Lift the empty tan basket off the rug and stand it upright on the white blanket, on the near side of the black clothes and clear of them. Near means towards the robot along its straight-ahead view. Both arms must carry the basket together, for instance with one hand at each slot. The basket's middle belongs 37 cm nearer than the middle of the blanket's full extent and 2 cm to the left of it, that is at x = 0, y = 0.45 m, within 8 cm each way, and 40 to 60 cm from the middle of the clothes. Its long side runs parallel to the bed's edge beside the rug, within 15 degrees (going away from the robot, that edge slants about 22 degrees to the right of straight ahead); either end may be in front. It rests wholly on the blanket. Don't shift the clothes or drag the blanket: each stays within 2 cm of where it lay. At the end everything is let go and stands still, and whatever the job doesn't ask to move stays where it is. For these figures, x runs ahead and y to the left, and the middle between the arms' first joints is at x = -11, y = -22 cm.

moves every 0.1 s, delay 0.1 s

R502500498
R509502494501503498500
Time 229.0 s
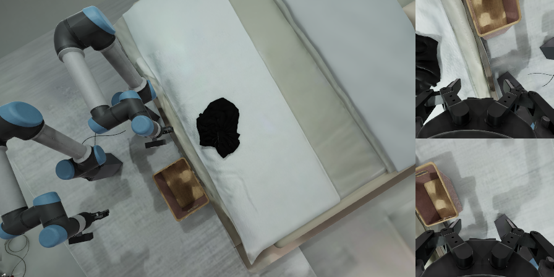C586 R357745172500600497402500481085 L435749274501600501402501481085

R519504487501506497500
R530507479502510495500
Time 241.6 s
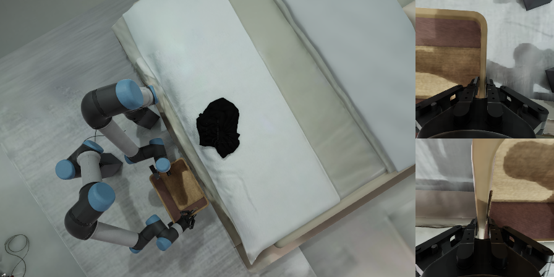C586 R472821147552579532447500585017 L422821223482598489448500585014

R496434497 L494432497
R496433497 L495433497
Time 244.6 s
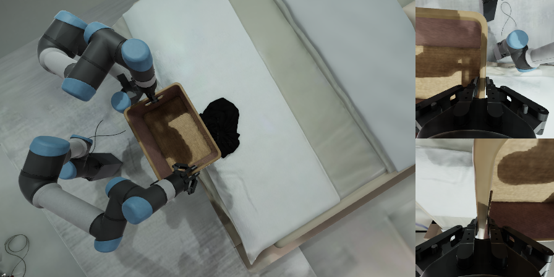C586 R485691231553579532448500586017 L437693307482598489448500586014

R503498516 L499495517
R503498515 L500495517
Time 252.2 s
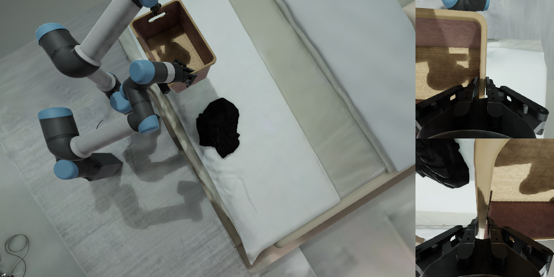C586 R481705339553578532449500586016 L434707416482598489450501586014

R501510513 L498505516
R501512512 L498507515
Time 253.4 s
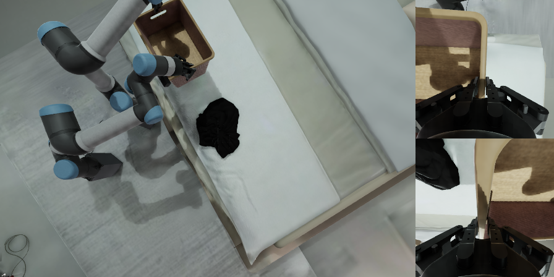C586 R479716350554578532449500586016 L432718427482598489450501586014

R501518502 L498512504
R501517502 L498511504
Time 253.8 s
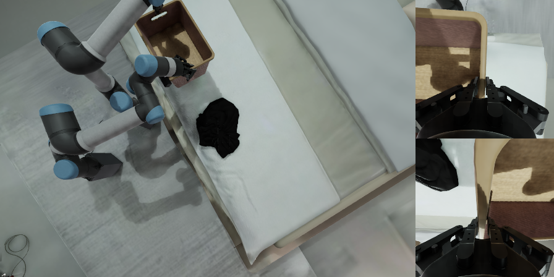C586 R480719351554578532449500586016 L432721428482598489450501586014

R501512501 L498507503
R501512500 L498507502
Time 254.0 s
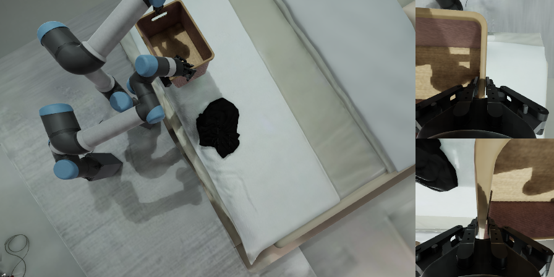C586 R479721352554578532449500586016 L432723428482598489450501586014

R501512500 L498506502
R501512500 L498506502
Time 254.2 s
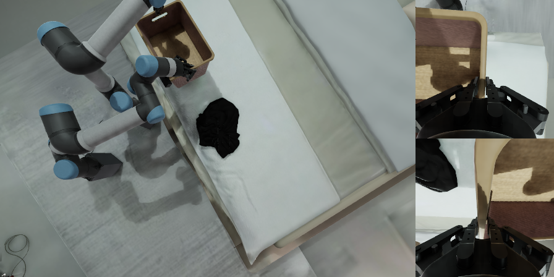C586 R479721352554578532449500586016 L432723428482598489450501586014

R501510500 L498505502
R501510499 L498505501
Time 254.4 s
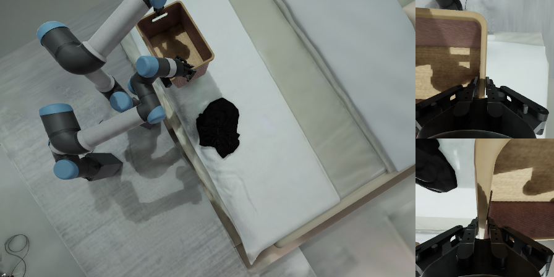C586 R479723352553578532449500586016 L432725428482598489450501586014

R501510499 L498505501
R501509499 L498504501
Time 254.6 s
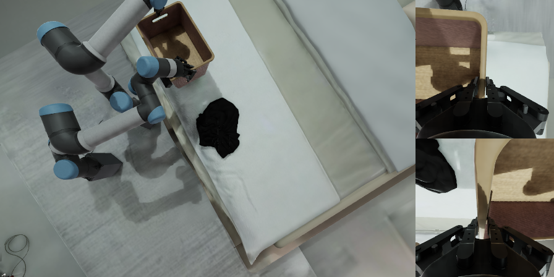C586 R479724352553578532449500586016 L432726429482598489450501586014

R501508499 L498503501
R501507499 L498502501
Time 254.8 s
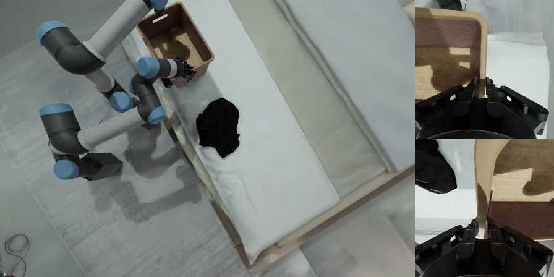C586 R479725352553578532449500586016 L432727429482598489450501586014

R501507499 L498502501
R501507500 L498501501
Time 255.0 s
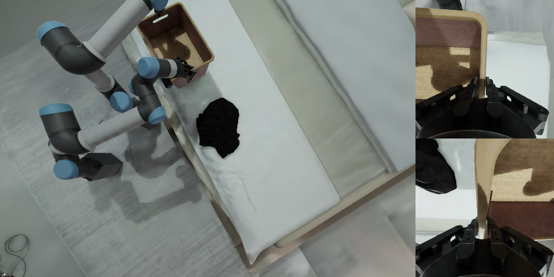C586 R479725352553578532449500586016 L432727429482598489450501586014

R501507500 L497502501
R501507499 L497502501
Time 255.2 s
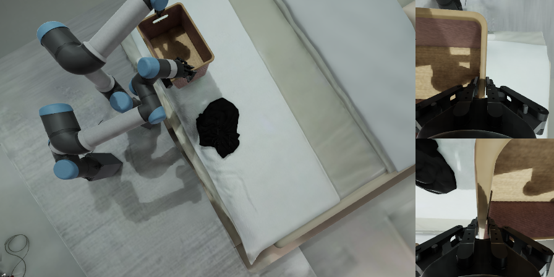C586 R479726352553578532449500586016 L433728429482598489450501586014

R501508499 L497502501
R501508499 L498501501
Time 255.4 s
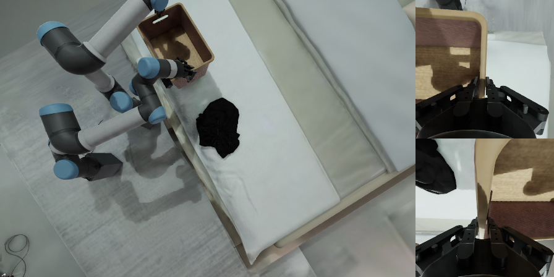C586 R479726352553578532449500586016 L432728429482598489450501586014

R501507499 L498502501
R501507499 L498502501
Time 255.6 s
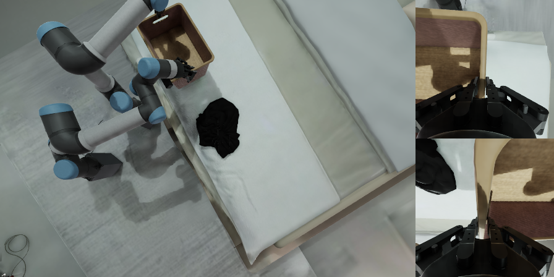C586 R479727352553578532449500586016 L432728429482598489450501586014

R501507499 L498502501
R501506499 L498501501
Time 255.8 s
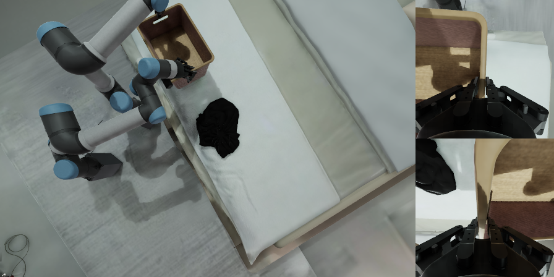C586 R479727352553578532449500586016 L432729429482598489450501586014

R501506499 L498500501
R501505499 L498499501
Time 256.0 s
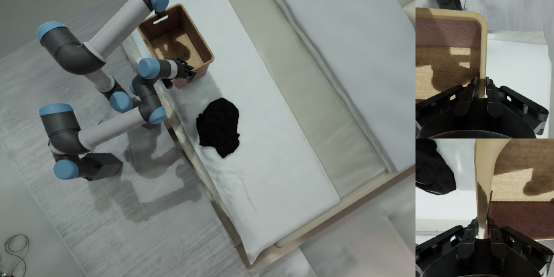C586 R479727352553578532449500586016 L432729429482598489450501586014

R501505499 L497499501
R501505499 L497499501
R501505499 L498499501
R501504499 L498499501
R501504499 L498499501
R501504499 L498499501
R501505499 L498499501
R501506499 L498500501
R501507499 L498501501
R501508499 L498501501
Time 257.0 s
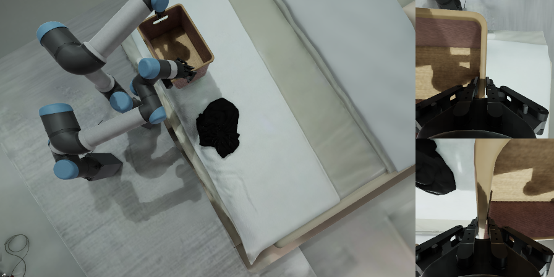C586 R479728352553578532449500586016 L432730429482598489450501586014

R501508499 L498501501
R501508499 L498501501
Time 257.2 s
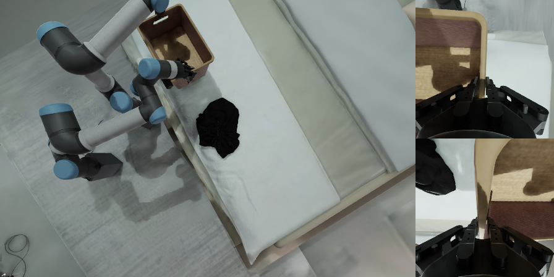C586 R479728352553578532449500586016 L432730429482598489450501586014

R501507499 L498501501
R501507499 L498500501
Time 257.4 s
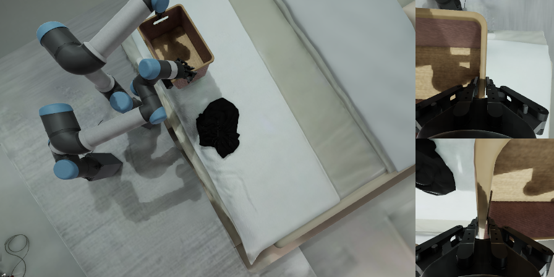C586 R479729352553578532449500586016 L432731429482598489450501586014

R501507498 L498500500
R501508498 L498501500
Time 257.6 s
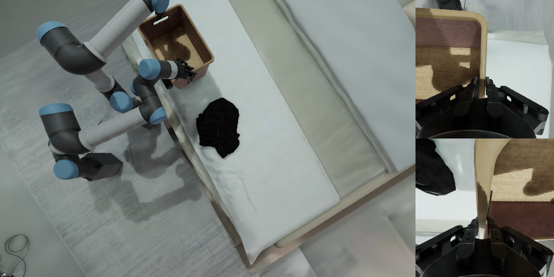C586 R479729352553578532449500586016 L432731429482598489450501586014

R501508498 L498501501
R501507499 L498501501
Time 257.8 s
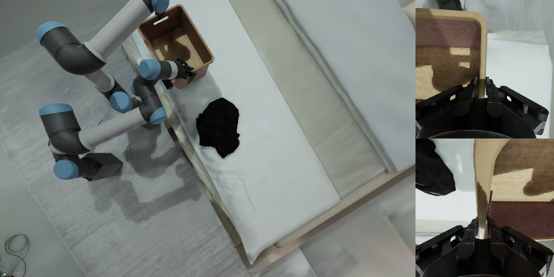C586 R479730352553578532449500586016 L432731429481598489450501586014

R501507499 L498500501
R501508498 L498501501
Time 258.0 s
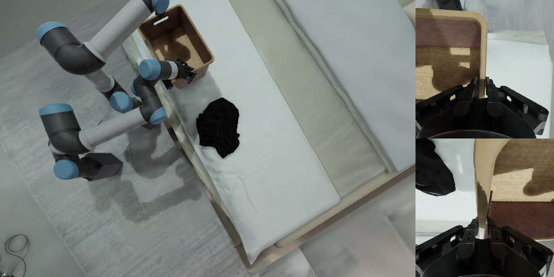C586 R479730352553578532449500586016 L432731429481598489450501586014

R501509498 L498500501
R501508498 L498500500
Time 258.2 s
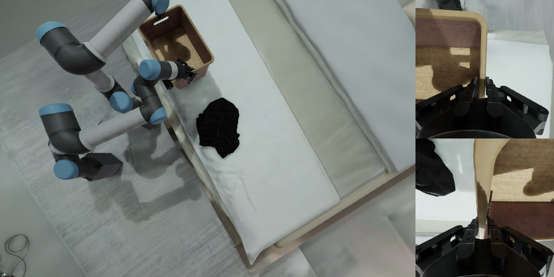C586 R479731352554578532449500586016 L432732429481598489450501586014

R501506498 L498500500
R501507498 L498501500
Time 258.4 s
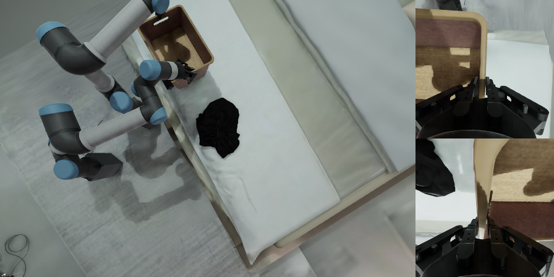C586 R479731352553578532449500586016 L432732429481598489450501586014

R501507498 L499502501
R501507498 L499502501
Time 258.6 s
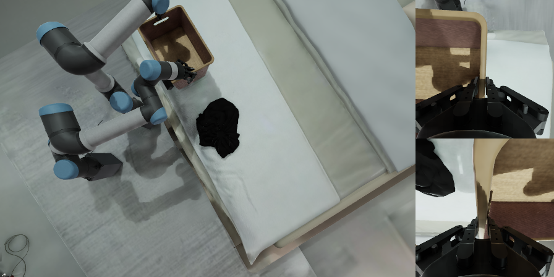C586 R479732352553578532449500586016 L432732429481598489450501586014

R501507498 L499502501
R501507498 L498501500
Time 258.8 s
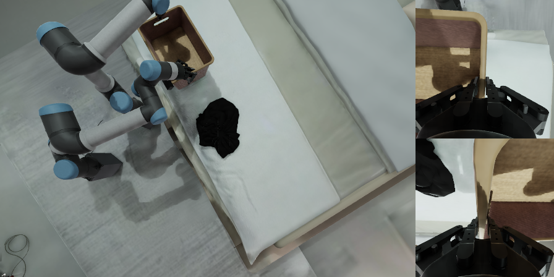C586 R479732352553578532449500586016 L432733429482598489450501586014

R500500500500500500490 L500500500
R500500500
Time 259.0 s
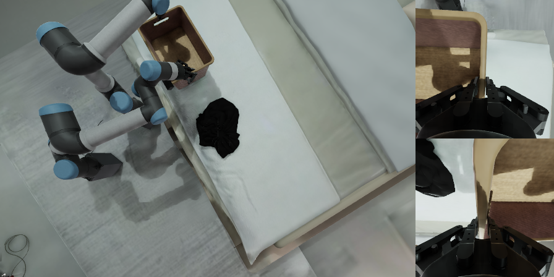C586 R479732352554578532449500586016 L432733429482598489450500586014

hold
R500502500
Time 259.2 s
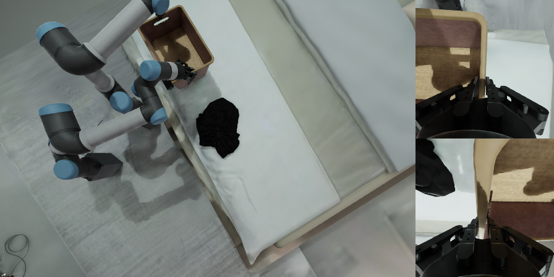C586 R479732352554578532449500586016 L432733429482598489450500586014

R500502500
R500502500500500500528 L500501500500500500531
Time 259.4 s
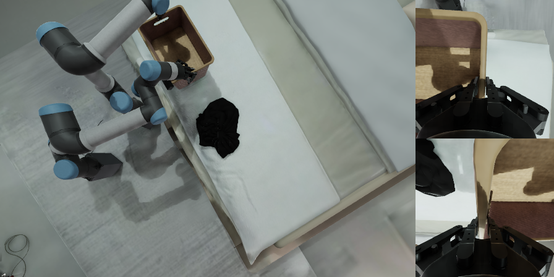C586 R479732352554578532449500586016 L432733429482598489450500586014

R500502500500500500528 L500501500500500500531
R500502500500500500528 L500501500500500500531
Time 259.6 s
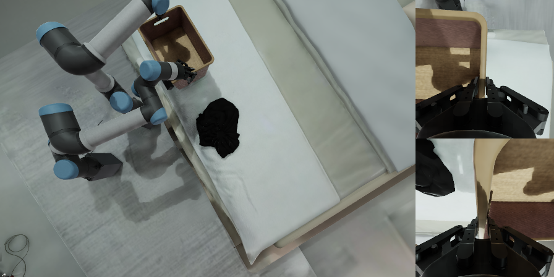C586 R480732352554578532449500586020 L432733429482598489450500586019

R500501500500500501521 L500501500500500500522
R499501500500500501509 L500501499500500500510
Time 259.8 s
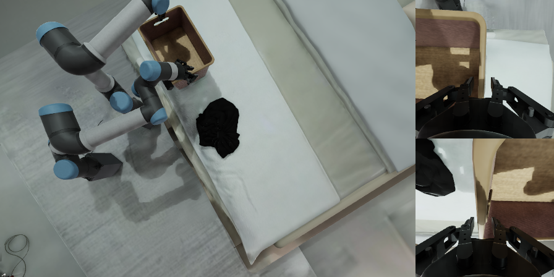C586 R480732352554578532449500586040 L432733429482598489450500586040

R499501501
R499503502
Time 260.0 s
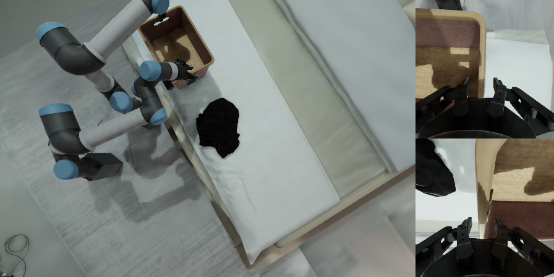C586 R480732352554578532449500586045 L432733429482598489450500586045

R499502502
R499502502
R499502502
R499502502
R499502502
R494495499500500501510 L502490501500500500510
R489487496500500500510 L504480502500500500510
